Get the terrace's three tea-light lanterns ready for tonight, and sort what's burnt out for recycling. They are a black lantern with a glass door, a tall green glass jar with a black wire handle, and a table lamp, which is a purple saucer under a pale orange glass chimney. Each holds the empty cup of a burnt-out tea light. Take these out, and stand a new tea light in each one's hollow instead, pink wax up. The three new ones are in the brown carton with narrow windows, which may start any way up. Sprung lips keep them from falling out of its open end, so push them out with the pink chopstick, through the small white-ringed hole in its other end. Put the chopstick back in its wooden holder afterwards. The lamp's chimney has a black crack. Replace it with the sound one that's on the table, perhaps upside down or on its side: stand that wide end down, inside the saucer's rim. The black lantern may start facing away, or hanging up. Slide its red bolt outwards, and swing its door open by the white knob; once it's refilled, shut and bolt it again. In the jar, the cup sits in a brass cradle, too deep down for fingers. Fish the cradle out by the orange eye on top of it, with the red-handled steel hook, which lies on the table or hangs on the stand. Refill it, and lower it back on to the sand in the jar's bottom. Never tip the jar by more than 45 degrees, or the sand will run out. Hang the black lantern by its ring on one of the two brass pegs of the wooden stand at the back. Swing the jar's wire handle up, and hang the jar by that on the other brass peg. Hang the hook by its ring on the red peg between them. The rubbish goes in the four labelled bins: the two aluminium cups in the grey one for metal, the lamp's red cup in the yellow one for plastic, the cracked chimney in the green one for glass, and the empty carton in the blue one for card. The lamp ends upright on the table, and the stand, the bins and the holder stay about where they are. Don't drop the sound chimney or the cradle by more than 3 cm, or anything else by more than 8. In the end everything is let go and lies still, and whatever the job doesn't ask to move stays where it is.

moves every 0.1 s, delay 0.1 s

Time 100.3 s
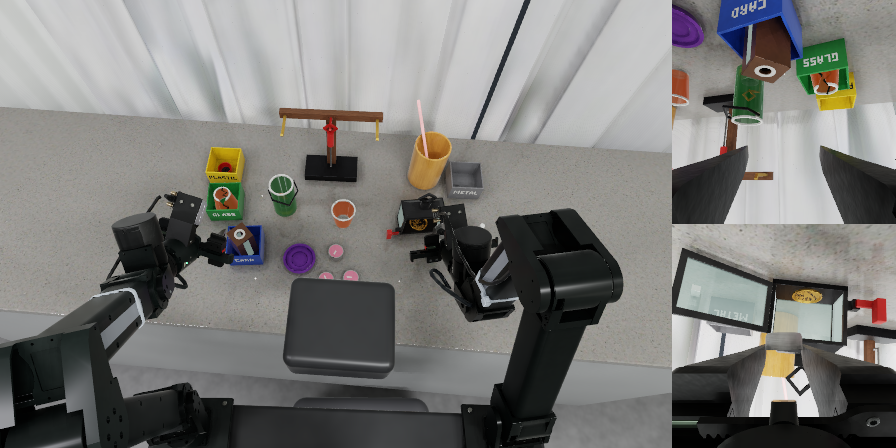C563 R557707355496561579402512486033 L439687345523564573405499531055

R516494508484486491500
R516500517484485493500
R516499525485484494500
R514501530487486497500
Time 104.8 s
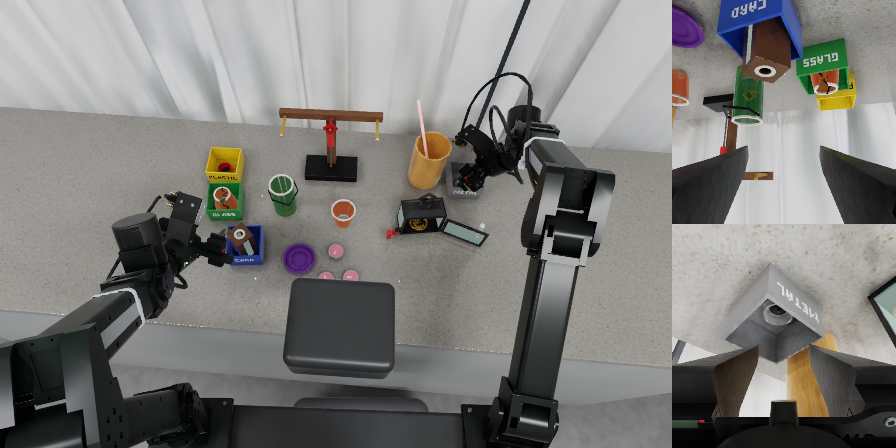C563 R576713393470590533425499434047 L439687345523564573405499531055

R493474472507494507500
R492476473508493507500
R489480473508493507508
R485483472508493507508
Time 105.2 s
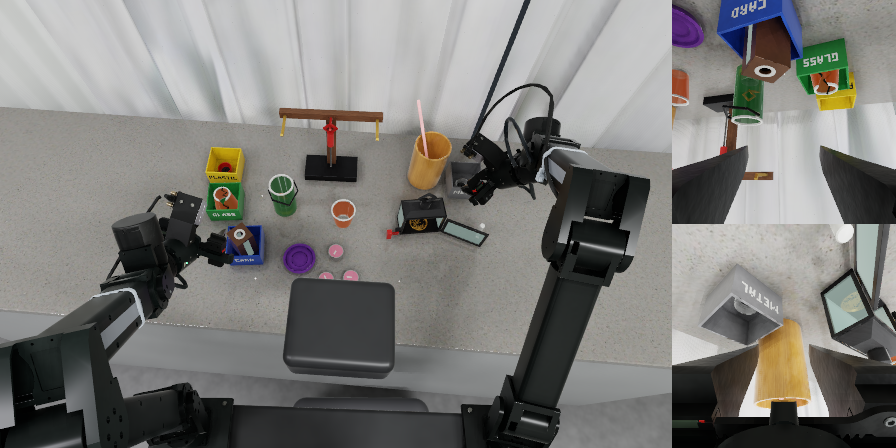C563 R573705381459584536430496429049 L439687345523564573405499531055

R482485472508493507505
R480488474508493507500
R478490475508493507500
R476492475508493507500
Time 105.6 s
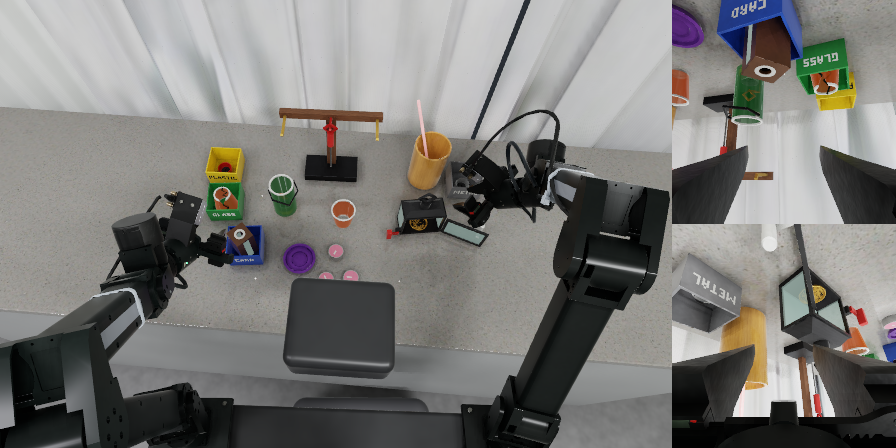C563 R565701369448577538436495423055 L439687345523564573405499531055

R473493477508493507500
R471494479508494506500
R471495480508494506500
R470497482507495506500
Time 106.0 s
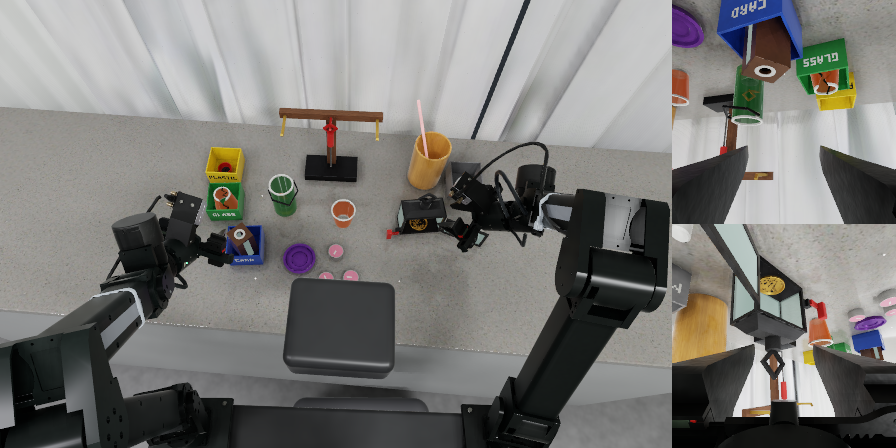C563 R555701358439569538443495418055 L439687345523564573405499531055

R469499483506496506500
R469500483506496506500
R469503485506496506500
R469505486506497505500
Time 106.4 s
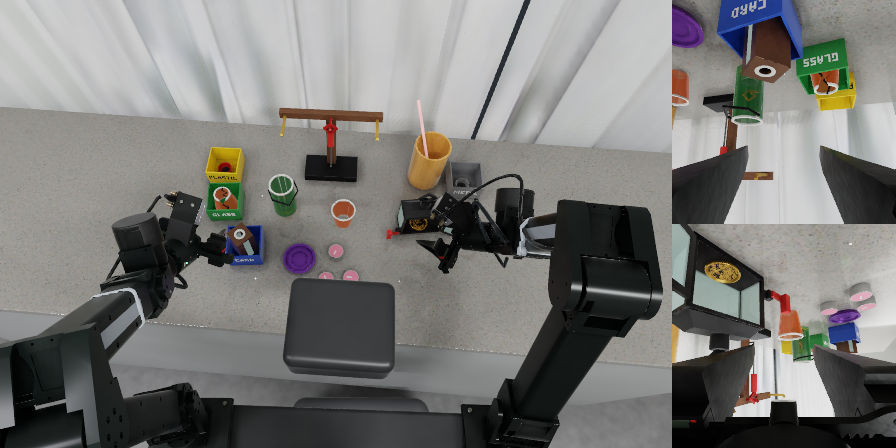C563 R543703350431562538449496414055 L439687345523564573405499531055

R470507486506497505500
R471511487505497505500
R472514489505497505500
R472514490505498505500
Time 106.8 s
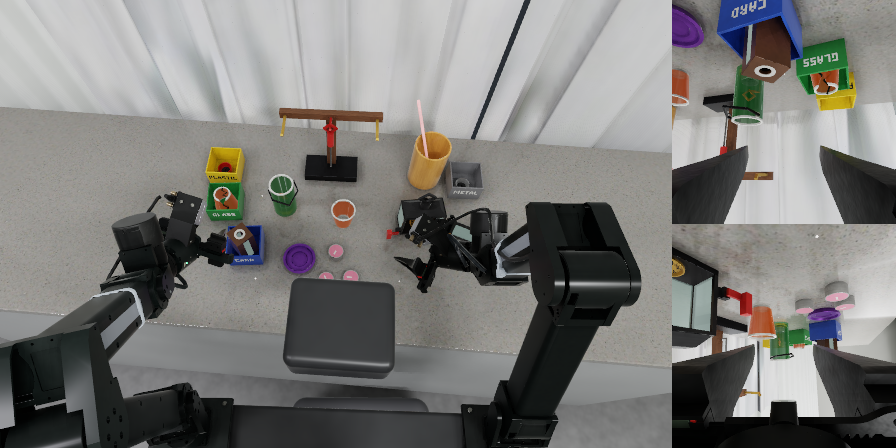C563 R531708343425555537454498411055 L439687345523564573405499531055

R472514490505498505500
R473514491505498504500
R477514493504499503500
R485509497504501502500
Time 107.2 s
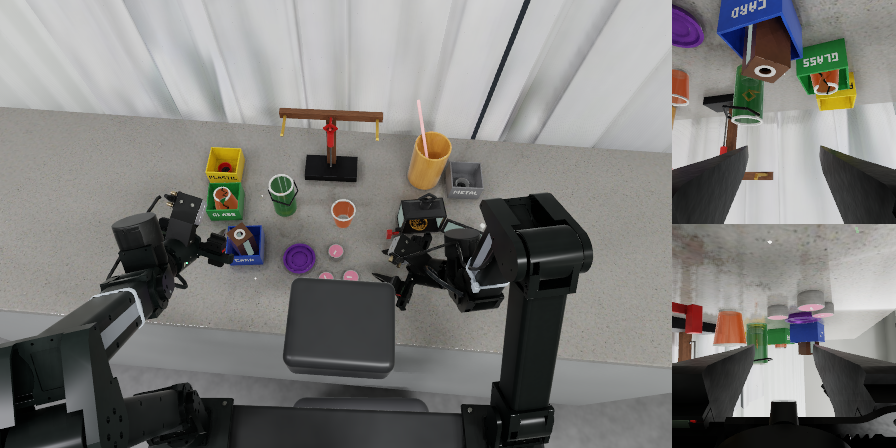C563 R520715337420549535459498409055 L439687345523564573405499531055

R488507498503501502500
R489506498503501501500
R490506498502501501500
R493505499
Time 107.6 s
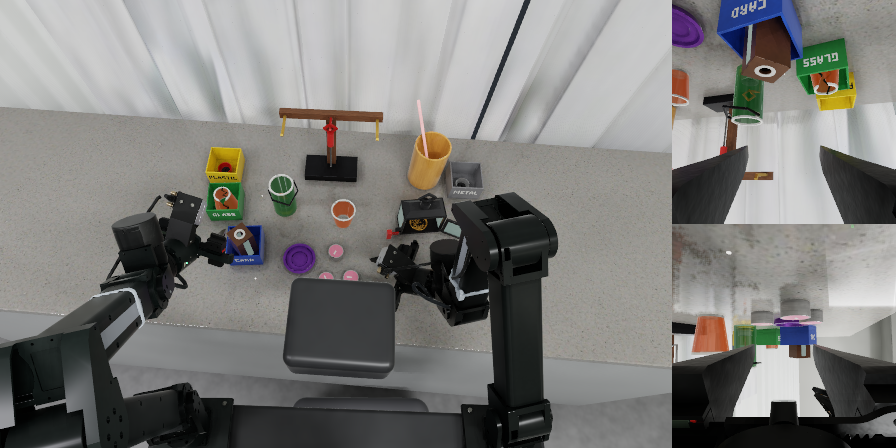C563 R515718334418546535461499408055 L439687345523564573405499531055

R495504500502501501500
R495503501
R495502501
R495502500
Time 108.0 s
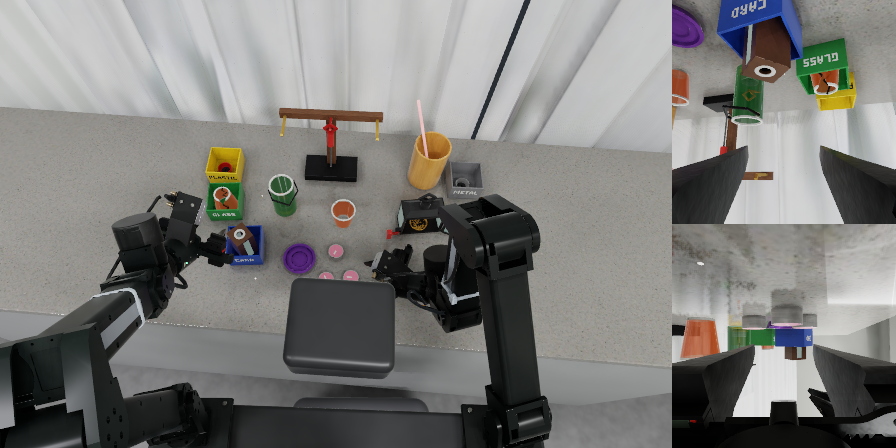C563 R512720333417544535462500408055 L439687345523564573405499531055

R496503500501501500500
R498502501
R500500502
R501499503
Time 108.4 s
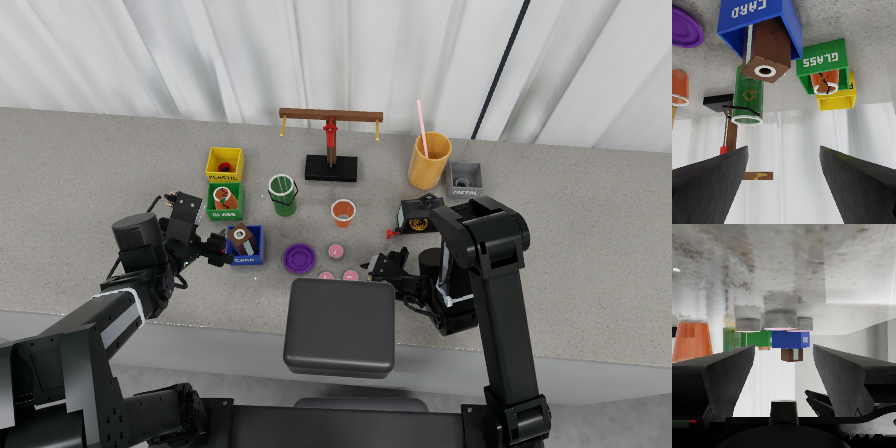C563 R510722332417544534462500407055 L439687345523564573405499531055

R501500503
R501500502
R501500502
hold
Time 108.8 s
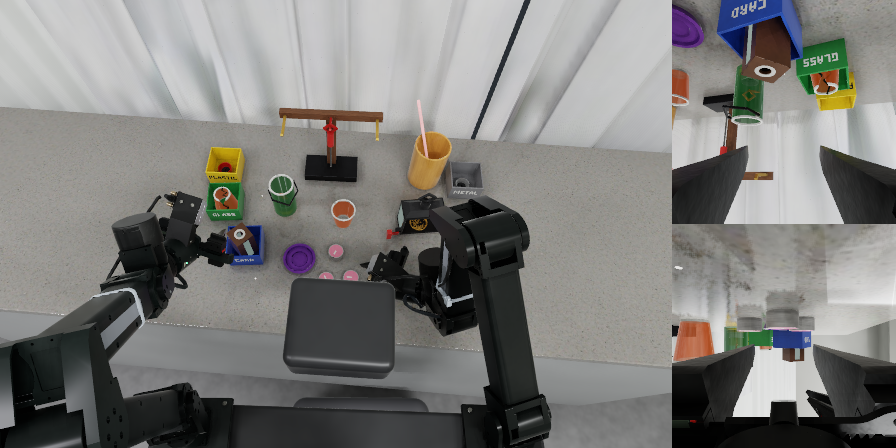C563 R510722333417544535461501408055 L439687345523564573405499531055

hold
R497504502
R495508503
R494510503
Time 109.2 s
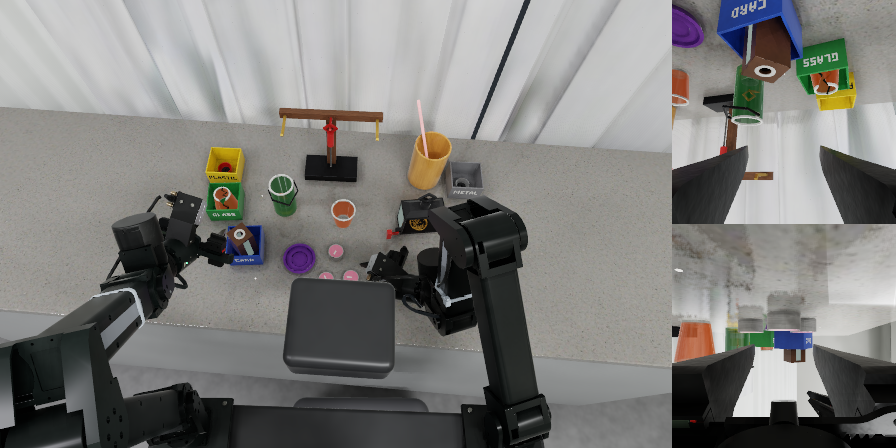C563 R510723333417544535461501408055 L439687345523564573405499531055

R496507502
R496505502
R496505502
R495506502
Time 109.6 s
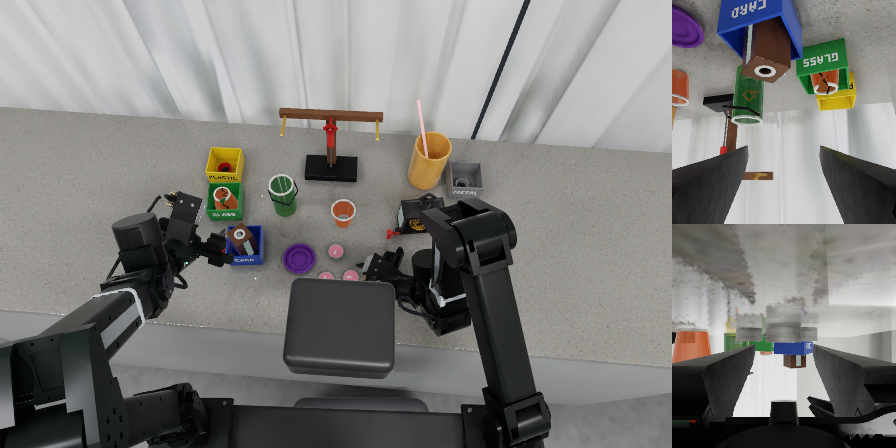C563 R508725334417544536461501408055 L439687345523564573405499531055

R496507502
R496506502
R498503502
hold
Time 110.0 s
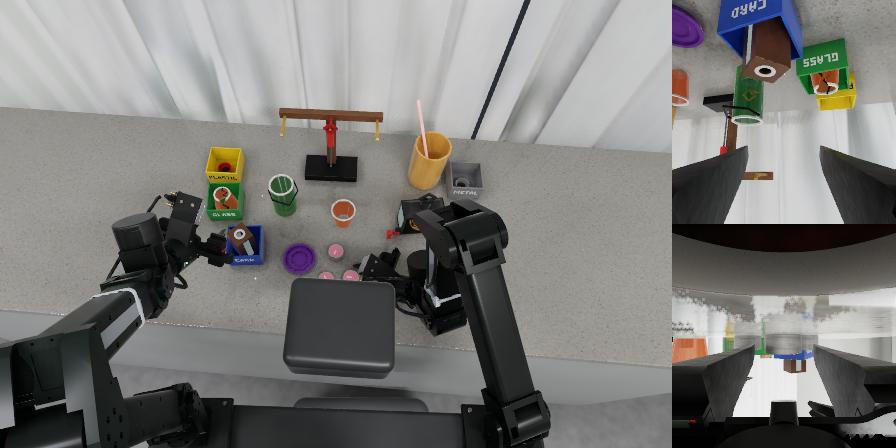C563 R506727335417544536461501408055 L439687345523564573405499531055

hold
hold
hold
R500500500500500500471
R500500499500500500471
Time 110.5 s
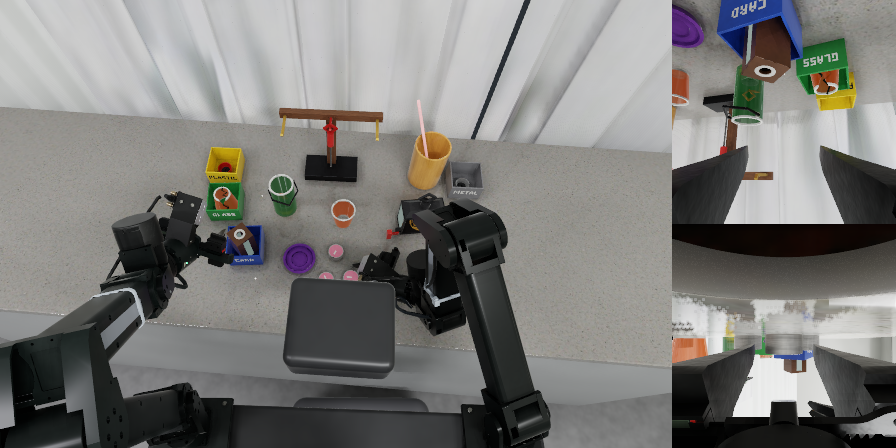C563 R506727335417544536461501408050 L439687345523564573405499531055

R500500500500500500483
R500500500500500500494
R501491500500500500494
R502482500500500500494
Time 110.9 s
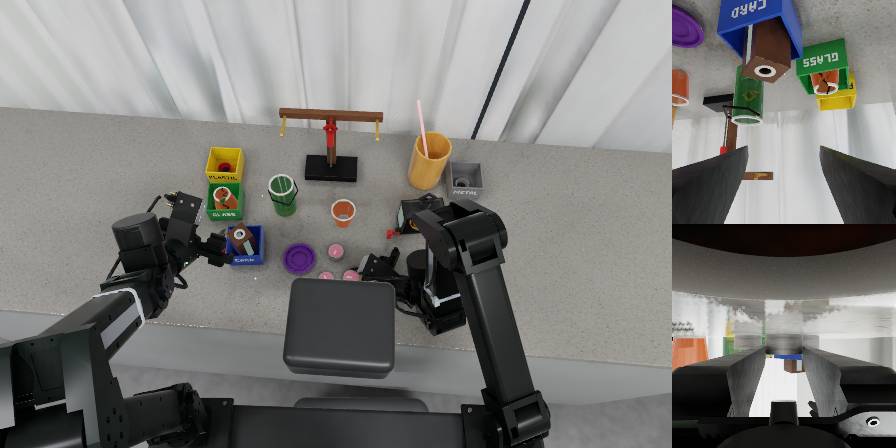C563 R506727335418544536461501408033 L439687345523564573405499531055

R510478506500507500504
R518481509500514500500
R524484513500519500500
R525484516501520501500
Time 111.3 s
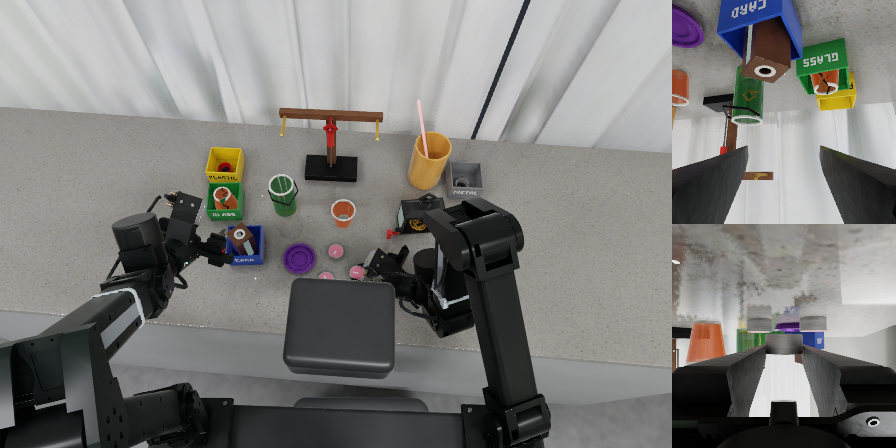C563 R511721336422545544451500413033 L439687345523564573405499531055

R526486517501521501500
R526488517501521501500
R526491517501521501500
R527492516501521500500
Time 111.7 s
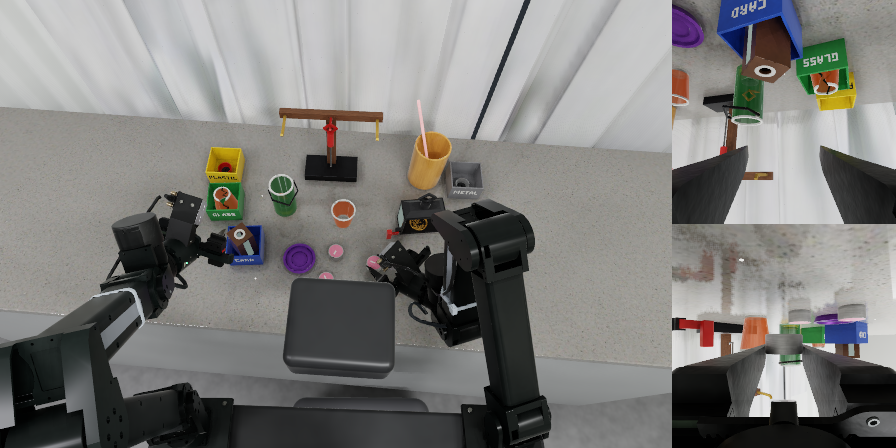C563 R520718341436546562430500428033 L439687345523564573405499531055

R527494515501521500500
R527495516501521501500
R528497516501521501500
R528499514501522501500
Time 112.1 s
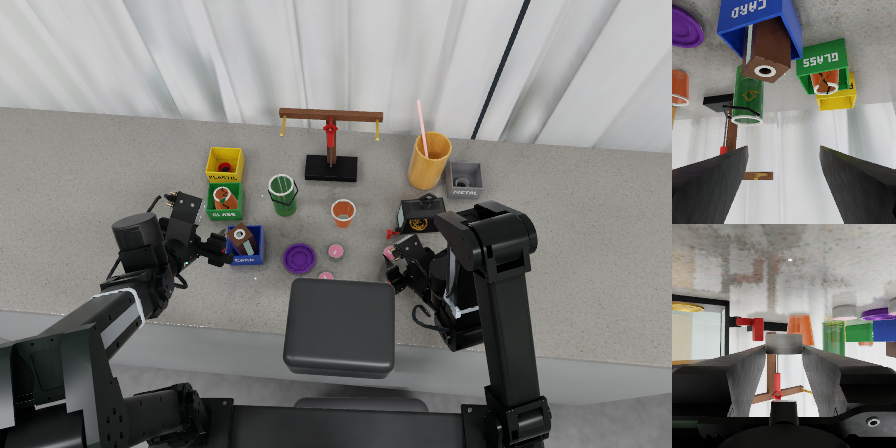C563 R529716346454546576414500449033 L439687345523564573405499531055

R528502513500522500500
R527503513500521500500
R524505512500519500500
R521507509500516500500
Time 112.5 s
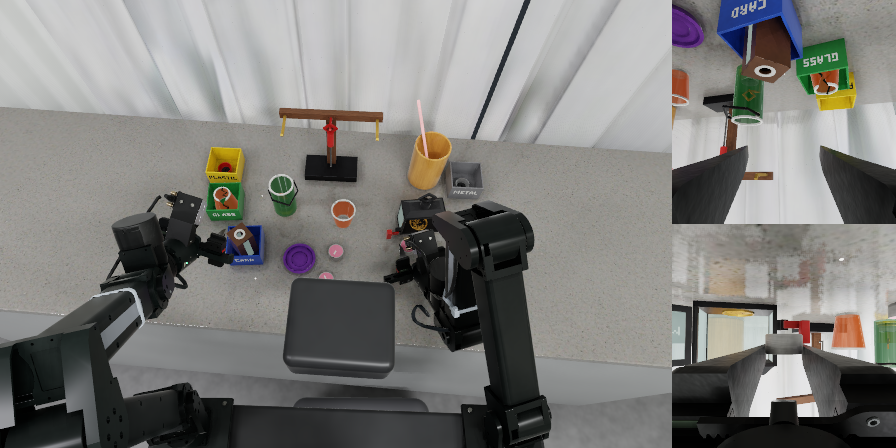C563 R539718351476546586404501473033 L439687345523564573405499531055

R517507507500513500500
R512504505500509501500
R510503504500507500500
R509503504500507500500
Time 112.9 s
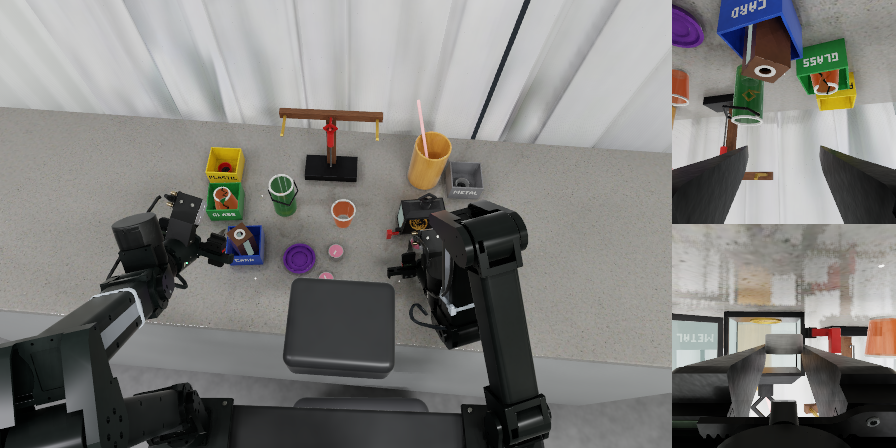C563 R544720354489546588401501487033 L439687345523564573405499531055

R510503504500507500500
R509503503500506500500
R508504503500506500500
R509504503500507500500
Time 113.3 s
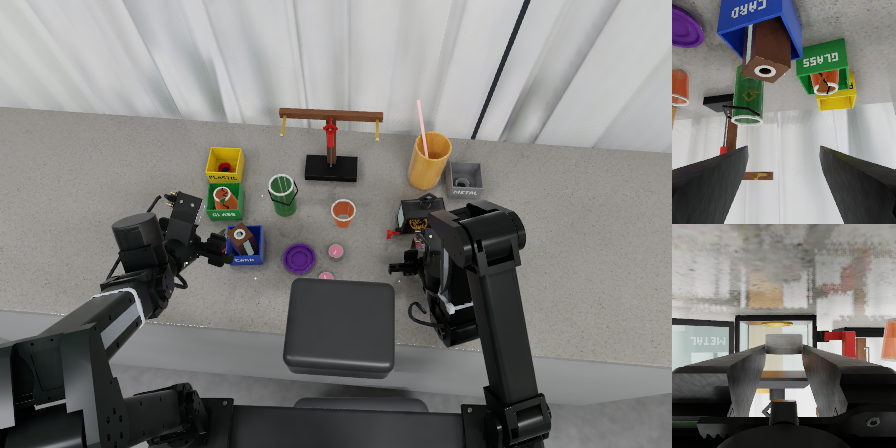C563 R547721355495546589400500494033 L439687345523564573405499531055

R507502502500505500500
R504500501
R502500500
R502500500
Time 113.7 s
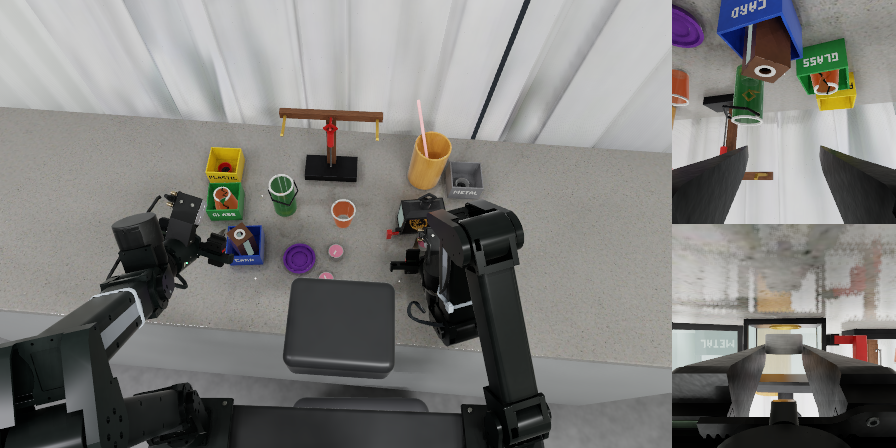C563 R549722355499546589400500499033 L439687345523564573405499531055

R502499501
R502499501
R502499501
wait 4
R499500511
R499501521
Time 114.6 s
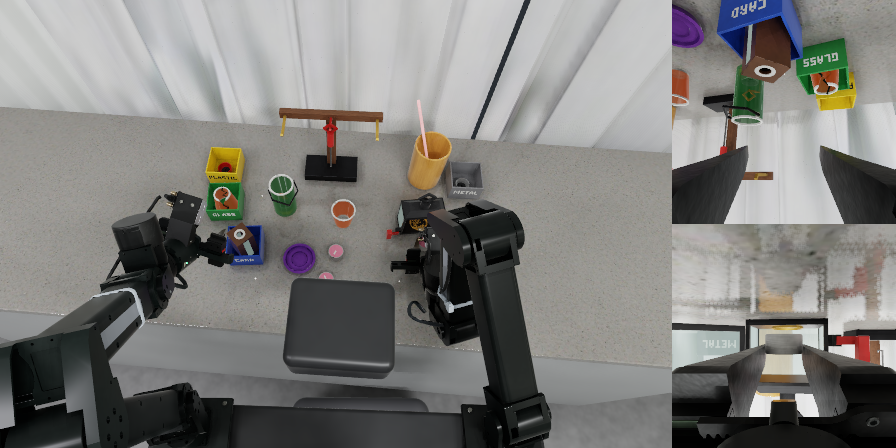C563 R549722356500546589400500499033 L439687345523564573405499531055

R499502515
R498503512500499500500
R497502514
R497503515
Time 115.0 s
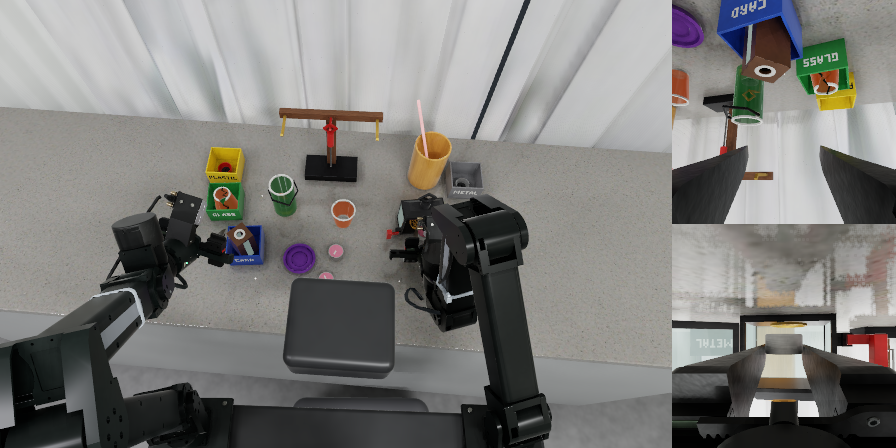C563 R549722363501544590400500501033 L439687345523564573405499531055

R498505507
R498505505
R498504506500499499500
R498504507
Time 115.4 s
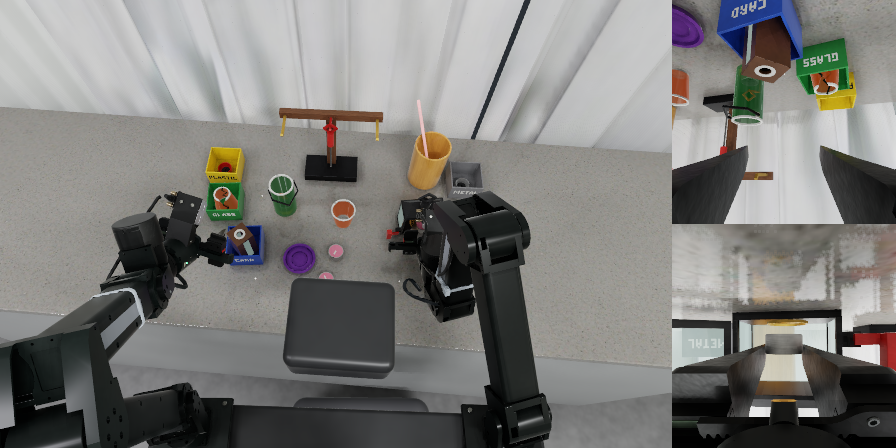C563 R549722367501544590400499501033 L439687345523564573405499531055

R498504506
R498504506
R499504506
R499504505
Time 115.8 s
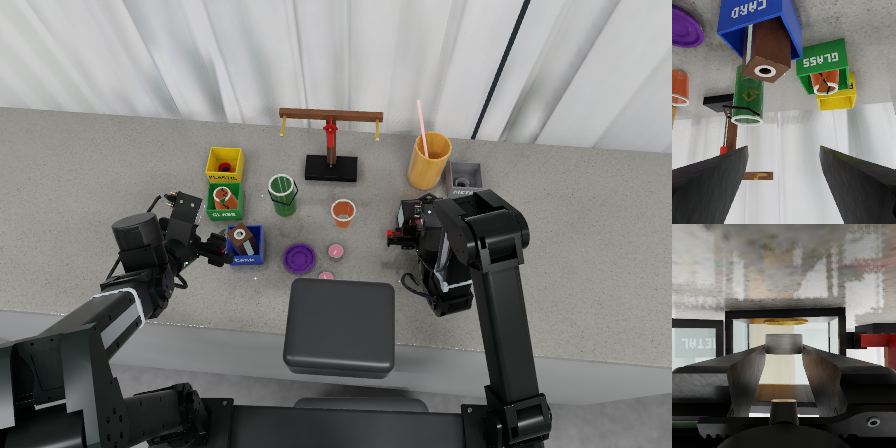C563 R548722370501543590400500501034 L439687345523564573405499531055

R498504502
R498504499
R498504498
R498503499
